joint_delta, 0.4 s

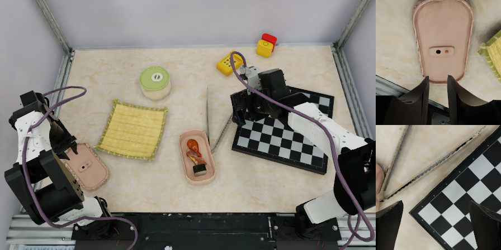R joints 21 86 60 -23 -9 -2, 344 -145 126, 54 39 -75, 47 -88 -11, 86. L joints 30 83 61 -58 -1 -10, 216 426 103, 14 9 -99, 64 -76 2, 24. Camera -160 15 960, 48 3 -88, 1 -100 -4

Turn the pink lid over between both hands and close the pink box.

L580509414569498555501
